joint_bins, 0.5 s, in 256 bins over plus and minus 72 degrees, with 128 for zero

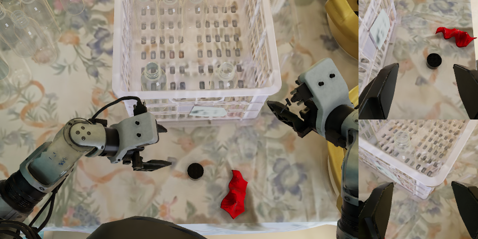R joints -61 -33 6 6 1 57 65, 390 -94 229, 48 63 -61, 80 -60 0, 59. L joints -21 51 -12 -23 -25 42 -46, 262 85 135, 32 -73 -61, -91 -42 3, 59. Camera 106 4 784, 32 10 -94, 31 -95 0

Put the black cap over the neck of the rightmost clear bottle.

128 128 128 128 128 128 128 186 135 110 112 154 147 100 137 187
